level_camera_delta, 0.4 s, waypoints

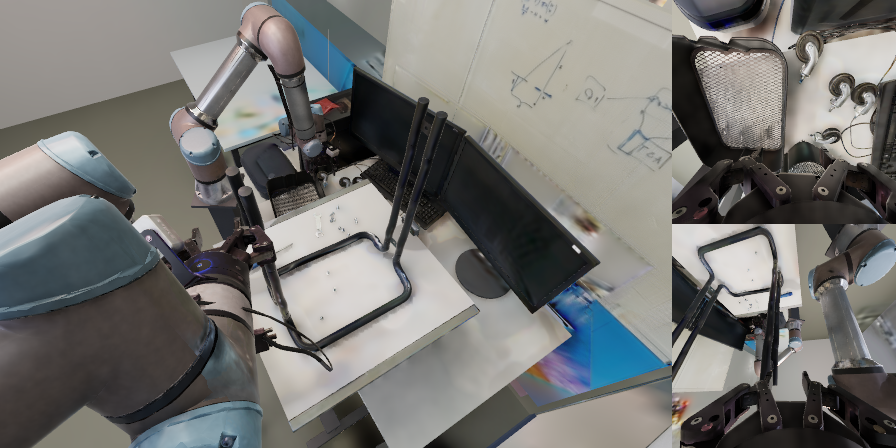R -161 388 265, -26 45 85, -96 0 -29, 50. L -46 1146 1083, 15 89 -44, 94 1 35, 88. Camera 941, 0 81 58, 100 0 0

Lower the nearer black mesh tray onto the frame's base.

R500500500500500500499 L494608481498503497500
